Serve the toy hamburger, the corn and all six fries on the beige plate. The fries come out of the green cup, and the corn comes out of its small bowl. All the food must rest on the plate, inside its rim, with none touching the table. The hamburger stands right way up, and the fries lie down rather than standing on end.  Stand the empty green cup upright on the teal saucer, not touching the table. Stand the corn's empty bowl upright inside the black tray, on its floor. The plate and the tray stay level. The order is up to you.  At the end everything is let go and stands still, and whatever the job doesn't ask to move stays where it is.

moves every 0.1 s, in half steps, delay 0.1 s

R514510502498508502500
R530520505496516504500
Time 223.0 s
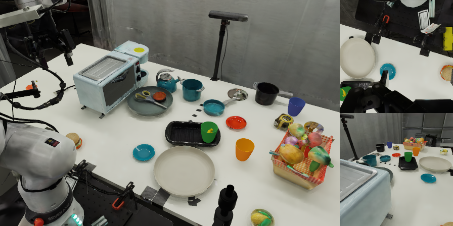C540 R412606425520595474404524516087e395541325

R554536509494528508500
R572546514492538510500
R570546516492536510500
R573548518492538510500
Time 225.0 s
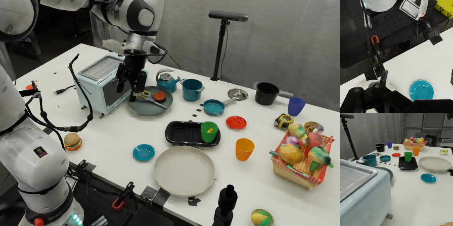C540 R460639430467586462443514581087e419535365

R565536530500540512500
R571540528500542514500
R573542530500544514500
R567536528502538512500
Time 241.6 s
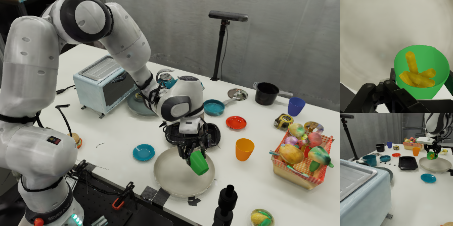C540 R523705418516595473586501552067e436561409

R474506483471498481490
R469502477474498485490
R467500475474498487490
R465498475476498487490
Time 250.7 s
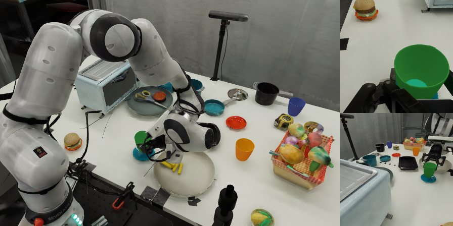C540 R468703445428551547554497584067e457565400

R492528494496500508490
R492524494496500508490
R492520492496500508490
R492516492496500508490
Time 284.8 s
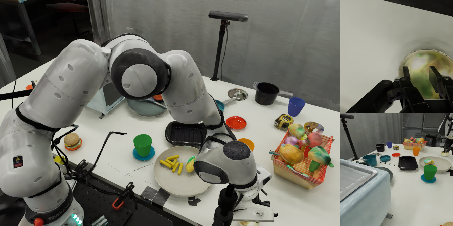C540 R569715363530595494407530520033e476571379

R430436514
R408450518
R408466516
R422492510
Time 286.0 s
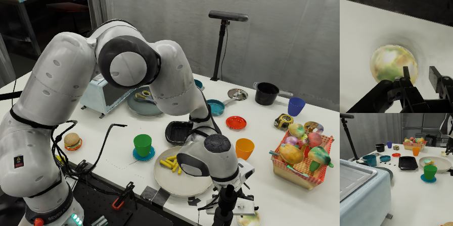C540 R555713366529596494407529520033e472565378

R506518498
R508518498
R508514498
R506510498
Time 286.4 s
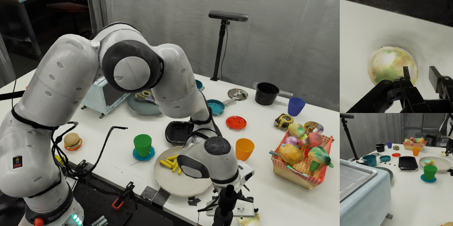C540 R556715366529596494407529520033e473567378

R504506500
R504504500
hold
hold
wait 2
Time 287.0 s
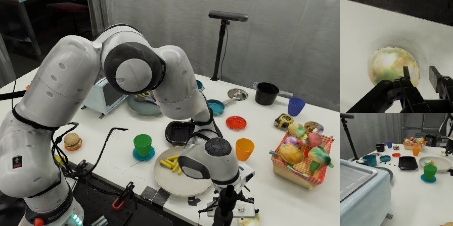C540 R556716366529596494407530520033e474568378

hold
hold
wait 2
R500498500500500500467
R498498500500500500467
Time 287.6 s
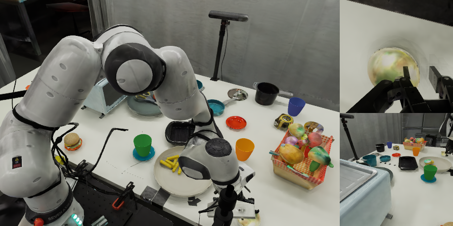C540 R557716366529596494407530521031e474568378

R498498500500500500469
R498498500500500500479
R498498500500498500488
hold
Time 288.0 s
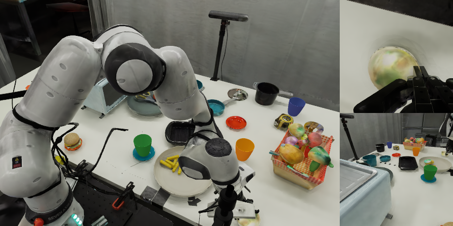C540 R557716366529595494407530520003e474568378

hold
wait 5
R494486500
R490472502
R480442505
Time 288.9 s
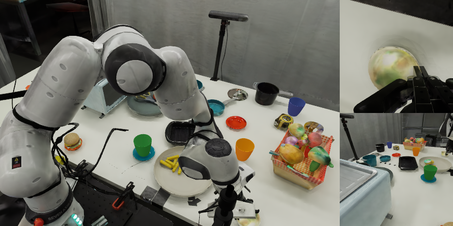C540 R557716366529595494407530520003e473567378

R470412505
R458392511
R450380517
R454410517504504504497
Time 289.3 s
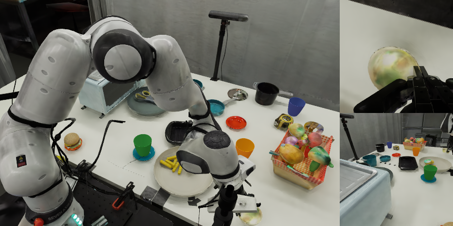C540 R556704366531595493407532518003e467561380

R460444513504504504497
R468476507502504506497
R478494501500504506497
R484498498e492492494
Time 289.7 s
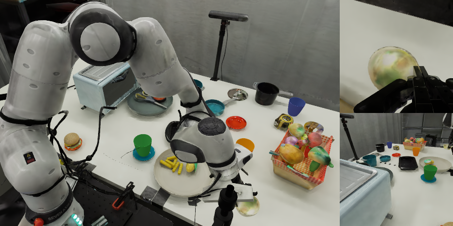C540 R552697367531595494407532519003e460555381

R490496502e494492494
R492496502
R494494502
R498492502
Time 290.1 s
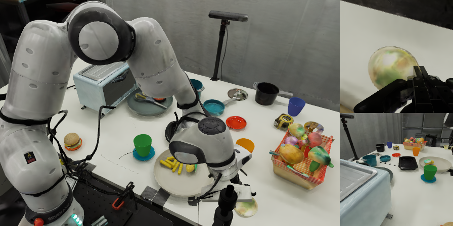C540 R551698367529595493407530520003e459554381

R500494502
hold
hold
hold
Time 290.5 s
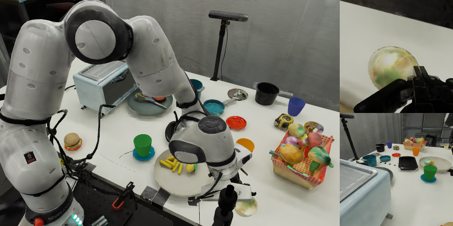C540 R551697367529595493407530520003e458554381

hold
R495502524500498500497
R489502546
R484502572500494500497
R478502589500494500497
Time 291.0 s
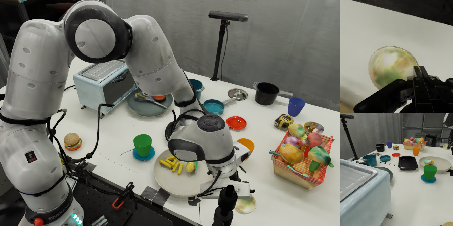C540 R549697372529596494406530519003e457553383

R476500593500494500497
R484500568
R486500564498496498497
R486502564498496498497
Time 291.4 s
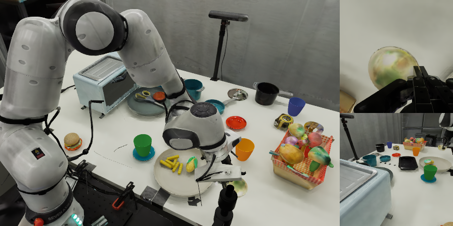C540 R546696386529596496406529516003e452553388

R484502574498496500497
R488504560
R490504564498496498497
R492506568496496498497
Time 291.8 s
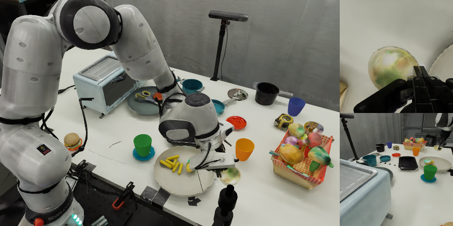C540 R542696398529596497405529515003e448553393

R490508576496494498497
R496510562496496498497e485518538
R500510568496496498497
R502508570496496498497
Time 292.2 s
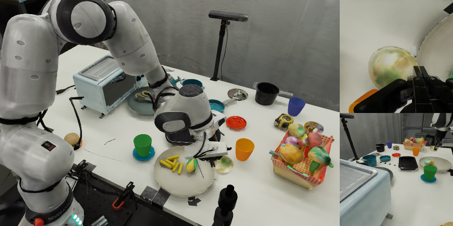C540 R538696409529596498405529512003e443553397

R502508582496496498497
R508508568496496496497
R506508574496496496497
R506510576496496496497
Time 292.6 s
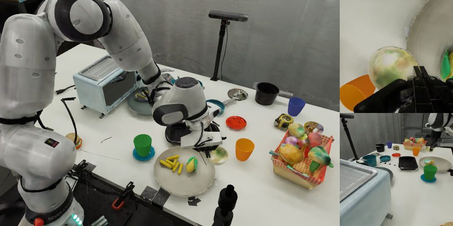C540 R535695420528596499405528510003e440555401

R502508586496494496497
R508508572496496496497
R506510574496496496497
R506510578496496496497
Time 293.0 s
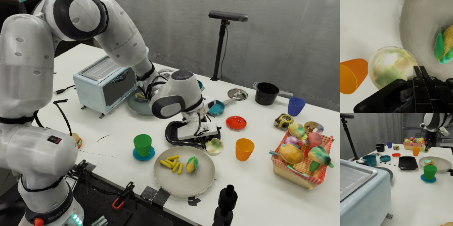C540 R532695430528596499404528508003e436556405

R504510588496494496497
R506508574496494496497
R506510578496494496497
R504510582496494496497
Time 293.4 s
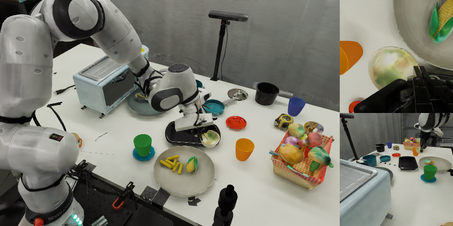C540 R529695443528596500404528505003e432559409

R502510592496494496497
R506510578498496496497
R504524578498496496497e497542540
R504538580496494496497
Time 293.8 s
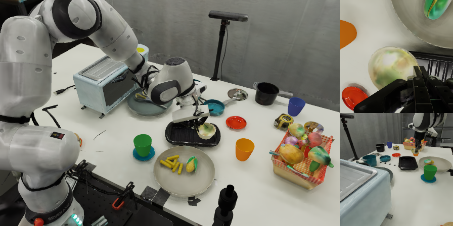C540 R526695454528596501404528503003e430561412

R502548586496494496497
R502564580498494496497
R506574564498496496497
R509576548
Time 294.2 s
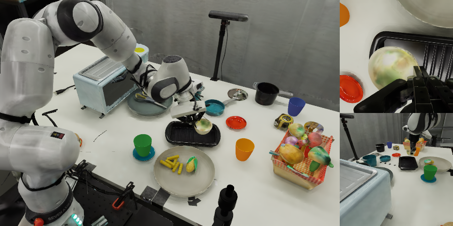C540 R524700463529596500404529500003e429566417

R515566538
R519560530
R519552524
R519548522
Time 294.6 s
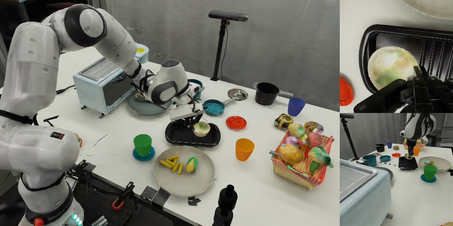C540 R524707465529596498404529499003e430572420

R517544520
R515542520
R515538520506500498497
R513538520506500498497
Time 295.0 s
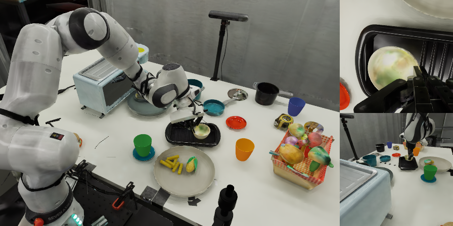C540 R524710465529596498404529498003e431574421

R513538520506500498497
R513534520506500498497
R513530520506500498497
R513526520506500496497
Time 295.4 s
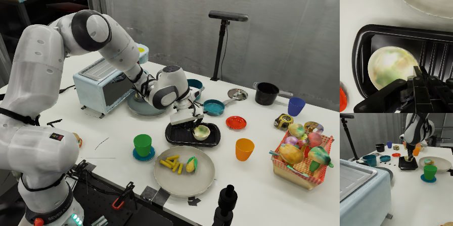C540 R524712466529596498404529498003e432575422

R513524520506500496497
R512522518506500498497e516522508
R510522514e516518506
R510516508
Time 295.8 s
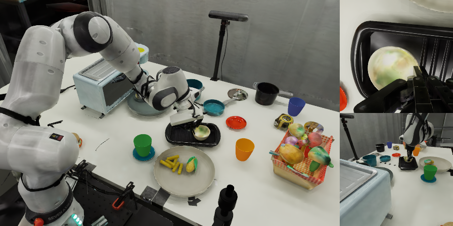C540 R525714467529596500404529500003e433577423

R508506504500498498519
R502500502500498500519
R498496502500498500518
R496496500500498500508
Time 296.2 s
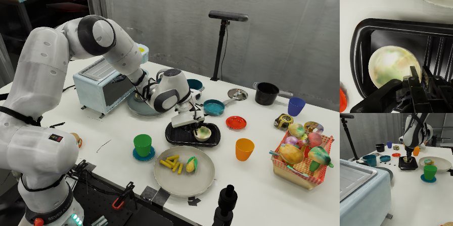C540 R526716468530595500405530500018e434579423

R496496498
R496496498
R496496498
R496496498
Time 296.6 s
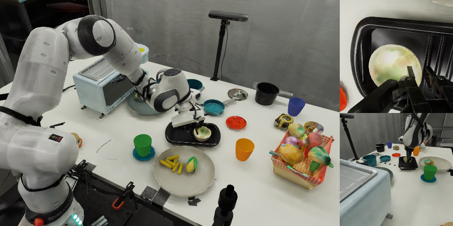C540 R526715468530595500405530499022e434579423

R496496498
R496496498
R496496498
R496496498
R496496496
R496496496
R496498496
R498498496
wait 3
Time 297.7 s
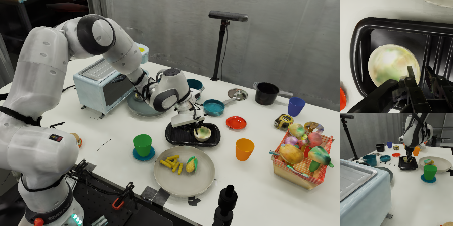C540 R526715468530595500405530499022e434578423

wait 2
R496484500
R490466500
R466446497
R442432494500500504500
R416444488498502506540
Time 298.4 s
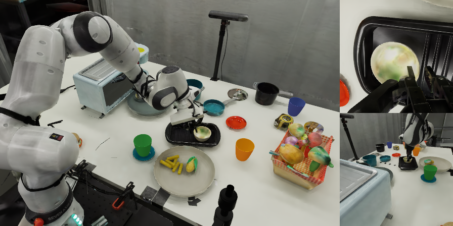C540 R523710469531595501405531498022e430574422

R398460485498502510540
R391474479498504510540
R419486480498506508540
R423488480498506508540
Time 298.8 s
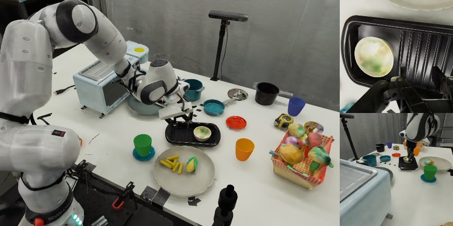C540 R511705468528596502404528497046e424567419

R423488480498506506536
R415486482498506506528
R430486486498506506519
R426484488500506506510
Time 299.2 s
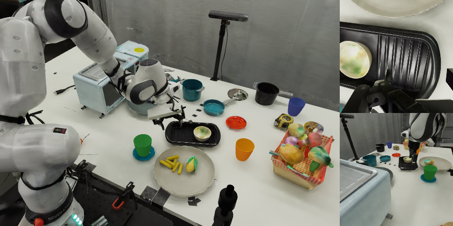C540 R497704466525597501403525497086e417562415

R422484488500506506500
R414484486500506506500
R432484490500506506500
R428484490500506506500e481466466
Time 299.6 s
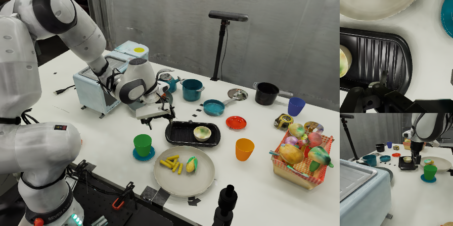C540 R485703464522598501402522498088e412558412

R426482490500506506500
R418482488500506506500
R434482490500506504500
R430482490500504504500
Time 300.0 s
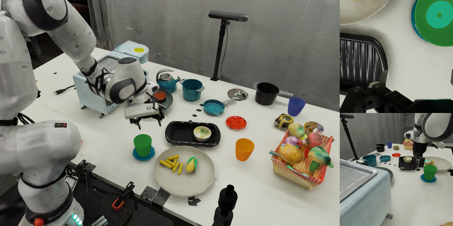C540 R473703463519598500402519498088e408555408

R428482490500504504500
R420482490500506504500
R436482494500506504500
R432482494500506504500
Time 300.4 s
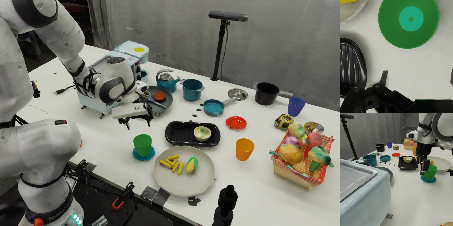C540 R462702461517599500401517498088e404552404

R428482492500506506500
R420482492498506506500
R434484494498506506500
R430482494498506506500
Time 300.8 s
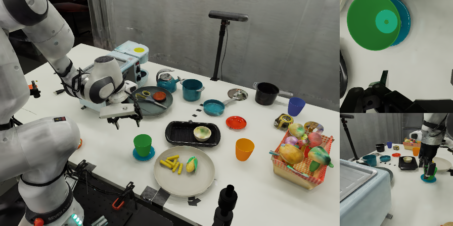C540 R449700460514599501401514499088e400549399

R428482492498506506500
R418482492498506506500
R434484494498506506500
R432484494498506506500e509478466
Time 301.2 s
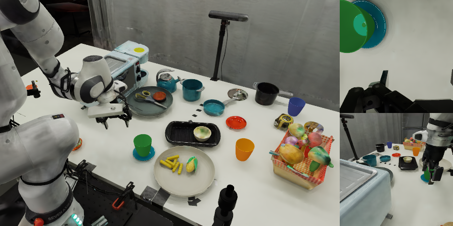C540 R437699459512599501401512499088e398546395

R430482494498506506500e511478466
R418480494500506508500
R432482498500506506500
R428482496498506506500
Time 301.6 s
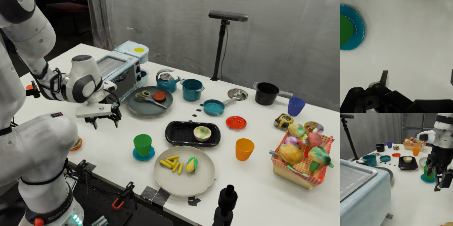C540 R425698457509600501400509499088e397544390

R426484496498506506500
R418482496498506506500
R436484498498506504500
R432484498498506504500
